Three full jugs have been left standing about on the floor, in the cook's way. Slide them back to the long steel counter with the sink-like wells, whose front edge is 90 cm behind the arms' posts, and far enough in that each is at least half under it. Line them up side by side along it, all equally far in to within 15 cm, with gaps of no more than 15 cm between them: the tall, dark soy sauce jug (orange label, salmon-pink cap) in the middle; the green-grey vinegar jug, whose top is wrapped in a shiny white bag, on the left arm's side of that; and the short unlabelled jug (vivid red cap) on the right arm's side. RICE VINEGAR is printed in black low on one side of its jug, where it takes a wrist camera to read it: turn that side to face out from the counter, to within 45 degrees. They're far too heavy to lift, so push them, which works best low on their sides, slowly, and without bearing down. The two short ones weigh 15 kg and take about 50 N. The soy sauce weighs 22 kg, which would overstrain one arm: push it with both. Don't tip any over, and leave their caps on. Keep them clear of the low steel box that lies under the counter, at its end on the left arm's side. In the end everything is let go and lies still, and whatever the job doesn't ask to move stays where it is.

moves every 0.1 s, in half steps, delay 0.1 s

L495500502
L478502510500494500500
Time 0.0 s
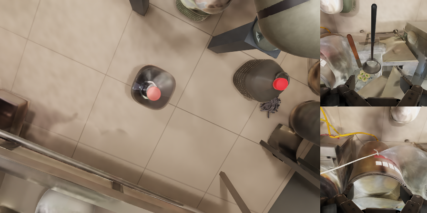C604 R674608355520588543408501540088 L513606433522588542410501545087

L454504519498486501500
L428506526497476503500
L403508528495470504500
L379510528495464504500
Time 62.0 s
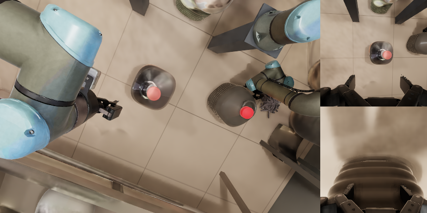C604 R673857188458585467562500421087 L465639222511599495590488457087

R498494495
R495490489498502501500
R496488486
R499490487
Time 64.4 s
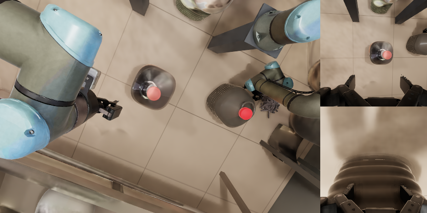C604 R671856186458585467562500421087 L465639222511599495590488457087

R498492490
R495492489
R494492487
R491492484
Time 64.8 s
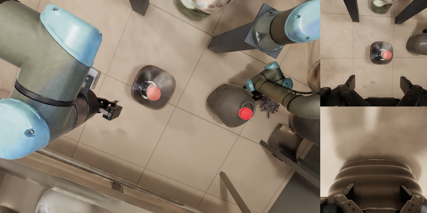C604 R671856186459585467562500422088 L465639222511599495590488457087

R488492483
R486492480
R484490479
R487490482
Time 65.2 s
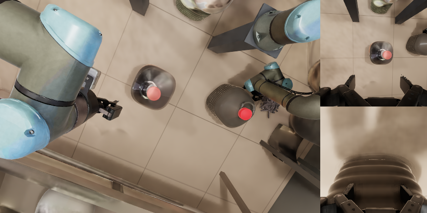C604 R671856185459585468562500422088 L465639222511599495590488457087

R484490479
R486490480
R482488475
R500500500500500500500
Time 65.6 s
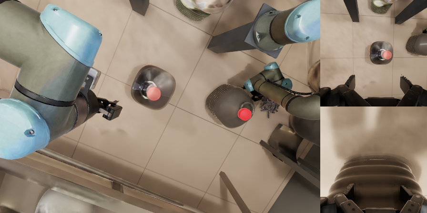C604 R670855185459585468562500422087 L465639222511599495590488457087

hold
R507502506
hold
hold
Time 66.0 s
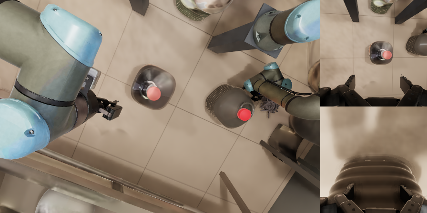C604 R670855185459585468562500422087 L465639222511599495590488457087

R498494495
R493490490498500501500
R494488487
R496490486
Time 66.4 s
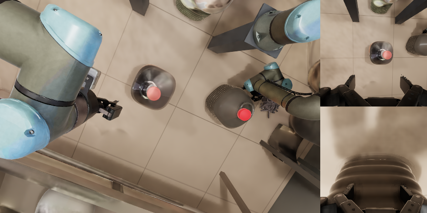C604 R669855185458585467562501422087 L465639222511599495590488457087

R497492488
R493492485
R493492484
R493490484
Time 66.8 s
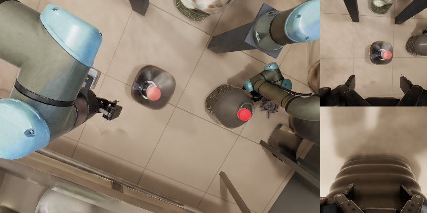C604 R669854184459585468563501422088 L465639222511599495590488457087

R493488484
R493488484
R490488483
R487488482
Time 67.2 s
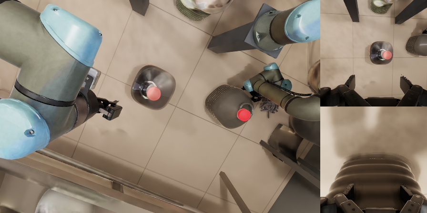C604 R668854184459586468563501422088 L465639222511599495590488457087

R489488481
R489490481
R490490483
R488490479
